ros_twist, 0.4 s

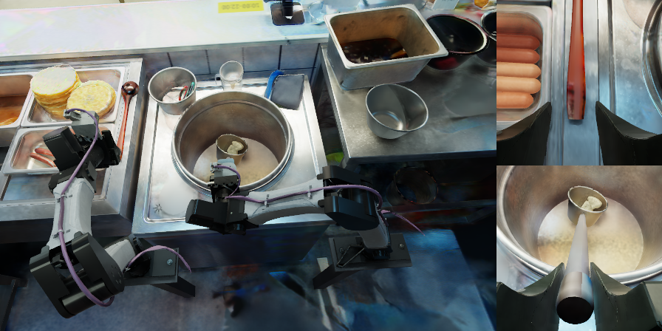R 205 78 367, 94 5 -34, 5 -100 -1, 25. L 310 418 415, 84 0 -54, 1 -100 3, 45. Camera -171 20 1152, 48 -2 -88, -6 -100 -2

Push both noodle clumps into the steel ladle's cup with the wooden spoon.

right_twist: {linear: {x: -0.001, y: -0.004, z: -0.007}, angular: {x: -0.03, y: -0.01, z: 0.00}}
right_gripper: {position: 0.000}
left_twist: {linear: {x: 0.030, y: 0.055, z: 0.121}, angular: {x: -0.01, y: 0.04, z: 0.00}}
left_gripper: {position: 0.045}
